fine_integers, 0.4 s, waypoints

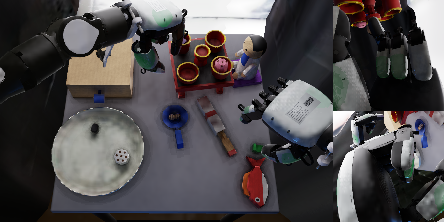R 364 -173 129, -20 69 -69, -76 -55 -33, 51, tips 36 108 76, 38 32 83, 11 74 12, 24 73 -4, 37 72 -19. L 523 -5 135, -40 -63 -67, 81 -58 6, 34, tips 50 -104 60, 49 -45 64, 29 -76 1, 46 -71 -7, 57 -73 -27. Camera 149 0 702, 41 0 -91, 0 -100 0
36379,-17349,12891,-22413,9614,6542,5093,3572,10770,7561,3809,3223,8269,1090,7430,1178,2415,7336,-352,3713,7223,-1898,52319,-531,13483,22716,11313,-9737,3401,4966,-10394,6038,4947,-4471,6407,2888,-7618,136,4627,-7142,-712,5707,-7275,-2742

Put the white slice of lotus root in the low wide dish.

36358,-17341,12872,-22415,9618,6558,5548,3580,10752,7556,3815,3305,8251,1094,7430,1182,2415,7336,-352,3717,7223,-1894,43602,4856,9638,23733,11080,-8984,4380,4957,-10558,6068,4950,-4249,6459,2887,-7618,135,4626,-7143,-712,5704,-7275,-2746
